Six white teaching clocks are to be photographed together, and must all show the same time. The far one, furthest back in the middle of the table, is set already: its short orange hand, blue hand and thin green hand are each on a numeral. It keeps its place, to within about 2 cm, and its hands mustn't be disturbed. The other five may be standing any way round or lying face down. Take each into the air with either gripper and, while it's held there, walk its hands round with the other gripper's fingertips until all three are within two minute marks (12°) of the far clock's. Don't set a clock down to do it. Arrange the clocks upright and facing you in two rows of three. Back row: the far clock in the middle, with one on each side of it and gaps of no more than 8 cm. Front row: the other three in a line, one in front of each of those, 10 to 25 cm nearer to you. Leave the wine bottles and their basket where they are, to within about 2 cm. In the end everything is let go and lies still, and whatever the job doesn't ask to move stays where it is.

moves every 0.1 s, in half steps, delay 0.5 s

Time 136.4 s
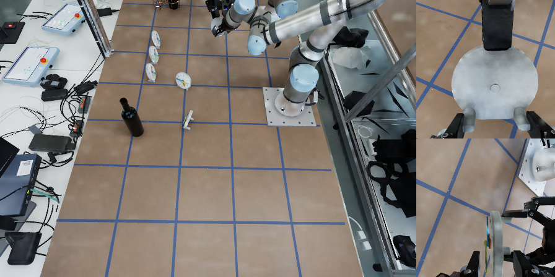C561 R520697544529572437532431435040 L526709529477584550591500542069

R500500500500500500485
R500500500500502500489
R500500500500502500489
R500500500500500500489
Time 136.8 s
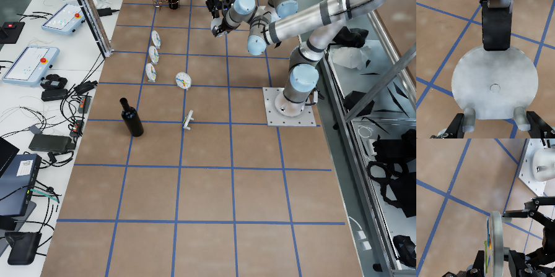C561 R520697544529572437532431435015 L526709529477584550591500542069

hold
hold
hold
hold
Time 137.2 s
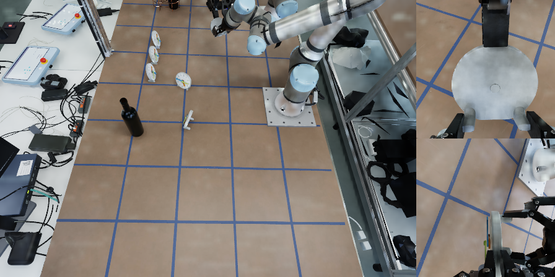C561 R520697544529572437532431435010 L526709529477584550591500542069

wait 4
L500500500500500500519
L500500500498500500519
L504490494498500500519
L506480488498500500519
L508468482500500500517
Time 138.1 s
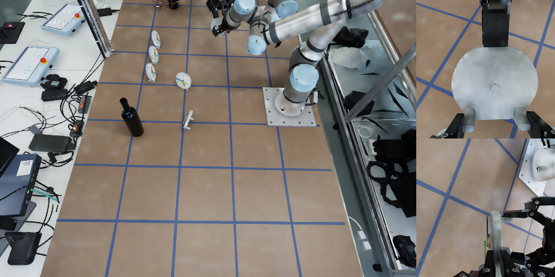C561 R520697544529572437532431435010 L526709529477584550591500542069

L508462480
L510458478
L510456476
L510456476
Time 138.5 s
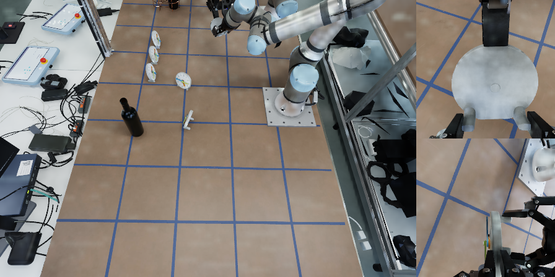C561 R520697544529572437532431435010 L526709529477584549591500542087

L510456476
L508466482
L506476488
L502484494
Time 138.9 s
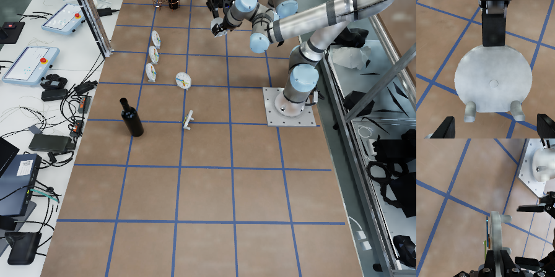C561 R520697544529572437532431435010 L527705527477584549591500542088

L500490496
L500494498
hold
hold
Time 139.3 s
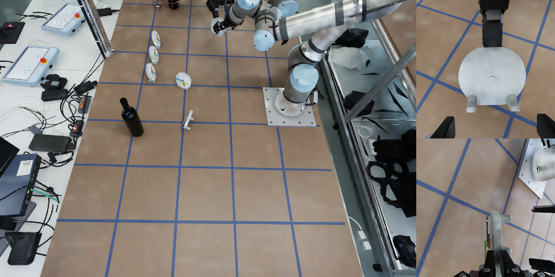C561 R520697544529572437532431435010 L529700524477584549591500542088

hold
L498504502
L498504502
L500504502
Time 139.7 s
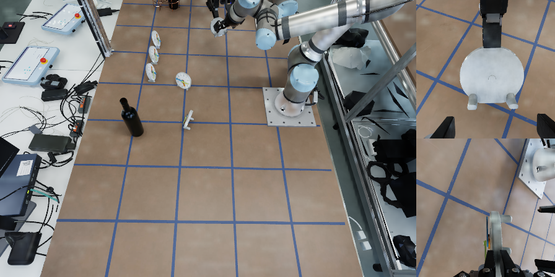C561 R520697544529572437532431435010 L529699523477584549591500542088

hold
hold
hold
R500500500494484516490 L502502500500500498460
R500500500487466530490 L500500500500500498460
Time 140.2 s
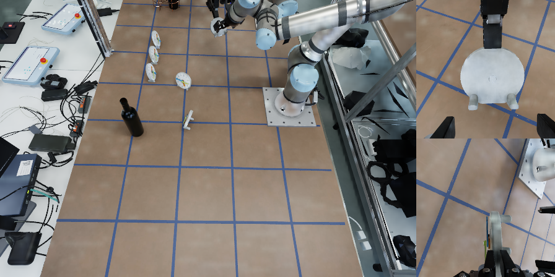C561 R520697544529572437532431435010 L528699523477584550591500542088

R500500500473434559490 L500500500500500500460
R500498500463406581490
R500498500454386599490 L498496500500500500460
R500498500450374611490 L498496500500500500460
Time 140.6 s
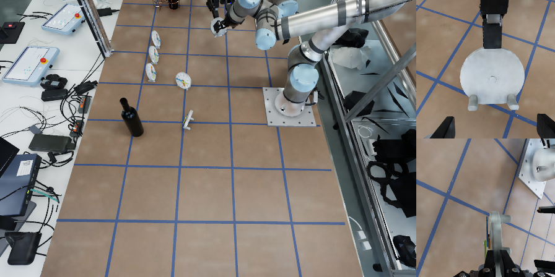C561 R520697544529572437532431435010 L529699524477584549591500542088

R500498500446368615490 L498496500500500500460
R500498500444362619490 L500498500500500500460
R500498500444358623490 L500500500500500500462
R500498500442354627490 L500500500500500500476
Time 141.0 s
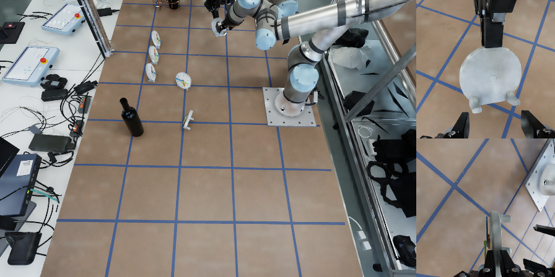C561 R520698544529572437565437457010 L529700524477584549591500542048

R500498500440352631490 L500500500500500500489
R500498500438348633490 L500500500500500500492
R500498502437344637490
R498498502435338641490
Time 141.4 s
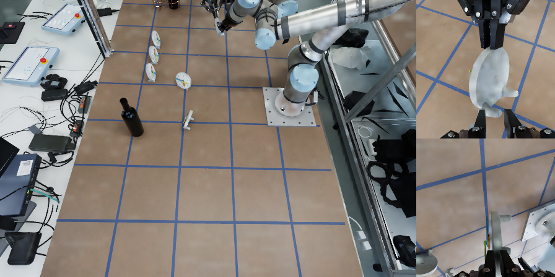C561 R520697544529572437595470510010 L529699524477584549591500542011

R498498502437340639490
R500498500437340639490
R500498500442354627490
R500498500448368615490
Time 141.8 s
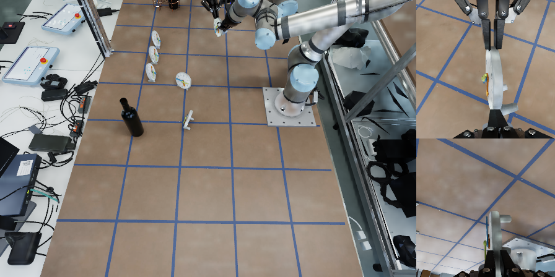C561 R520697544529572437580518558010 L529699524477584549591500542000

R498498500460398589490
R498500502471428563490
R498500502483456538490
R498500502490476520490
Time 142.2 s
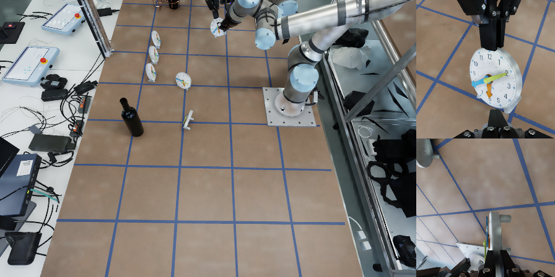C561 R520697544529572437526557578010 L529699524477584549591500542000

R498500502496488510490 L500502500502498500500
R498500500498494506490 L500504502506490496500
L502506508512480492500
L502510512520466486500
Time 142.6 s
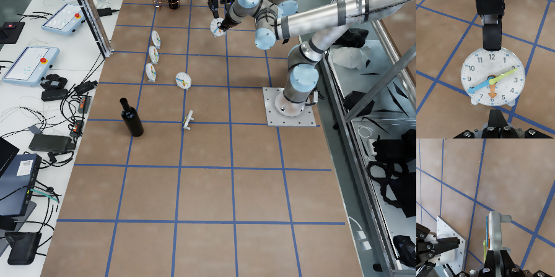C561 R520697544529572437475569568010 L529699524477584549591500542000

L504512516528456479500
L506514518534446473500
L510516520539440469500
L514516522541438465500
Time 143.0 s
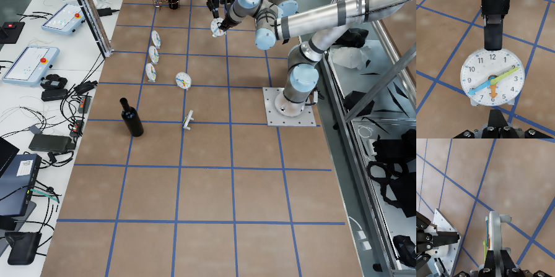C561 R520697544529572437468569565010 L529699524477583550590498544000

L516514522543438463500
L518512520543442463500
L518510518539448465500
L518508516533456471500
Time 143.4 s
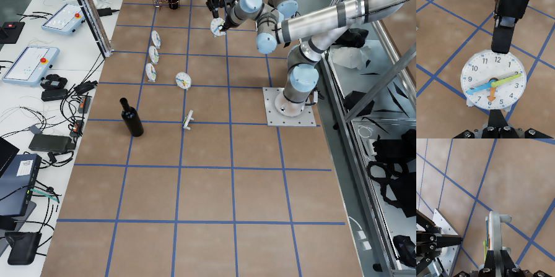C561 R520697544529573437467569565010 L529701526474579555579485559000

L514506512526468478500
L510504508516480486500
L506502504510488492500
L502502502504494496500
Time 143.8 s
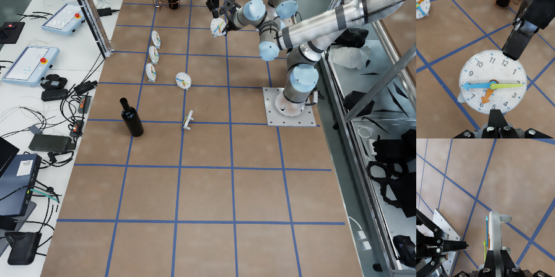C561 R520697544529573437468569565010 L531702528470573562558463572000

hold
hold
hold
hold
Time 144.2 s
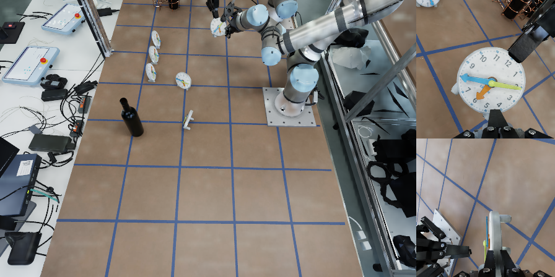C561 R520697544529573437468569565010 L533702530468569565545451575000

hold
hold
hold
L502500500513470470500
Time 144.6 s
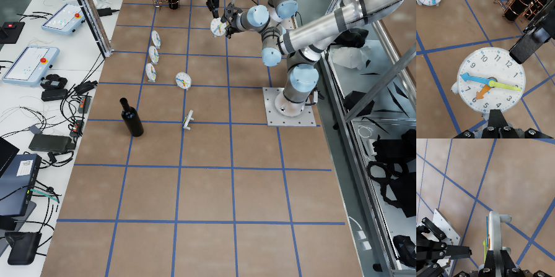C561 R520697544529573437468569565010 L533703530468569565544450575000

L500500500527438439500
L500500500540408411500
L500498500550388395500
L500498500556378385500
L500498500558372381500
L498498500560368379500
